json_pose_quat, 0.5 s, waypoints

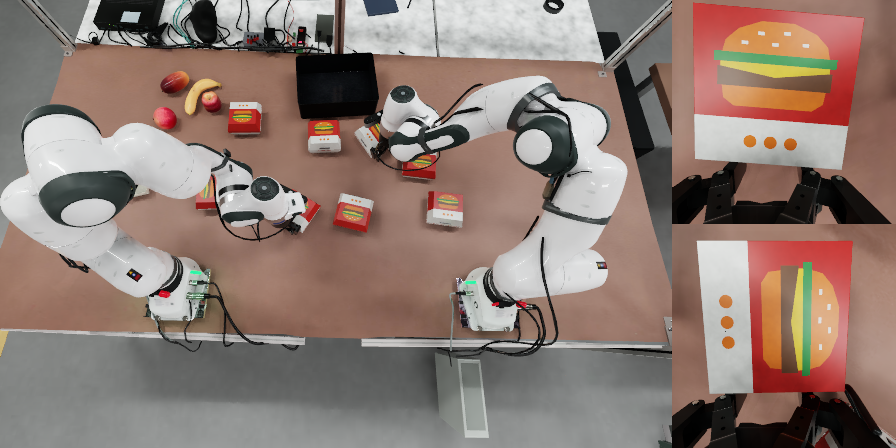R 499 -183 25, 2 -1 -100, 54 -84 2, 60. L 188 178 27, 1 -1 -100, -44 -90 0, 59. Camera -143 -2 1133, 30 0 -95, 3 -100 1
{"right": {"position": [0.499, -0.183, 0.025], "rotation": [0.006, 0.959, 0.283, 0.011], "gripper": 0.060}, "left": {"position": [0.188, 0.178, 0.027], "rotation": [0.001, 0.974, -0.227, 0.007], "gripper": 0.059}}

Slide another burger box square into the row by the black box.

{"right": {"position": [0.534, -0.197, 0.025], "rotation": [0.000, 0.867, 0.498, 0.000]}, "left": {"position": [0.195, 0.139, 0.026], "rotation": [0.000, 1.000, 0.004, -0.001]}}
